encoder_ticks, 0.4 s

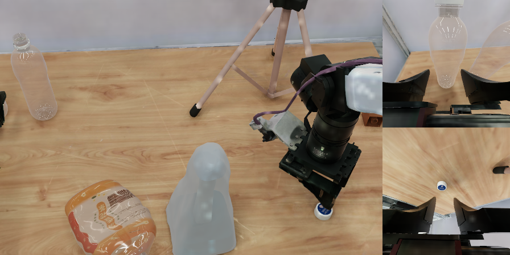R joints 12 98 65 -55 1 -39, 272 -271 62, 2 -1 -100, 78 -63 2, 48. L joints 16 133 56 80 24 -3, 541 392 77, 99 -13 5, -14 -99 2, 87. Camera -121 1 707, 65 -5 -76, -7 -100 0
2189,3166,2782,1423,2055,1607,48,2232,3559,2686,2961,2324,2019,87

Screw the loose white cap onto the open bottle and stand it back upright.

2191,3170,2783,1427,2055,1608,48,2195,3362,2491,2905,2258,2050,88
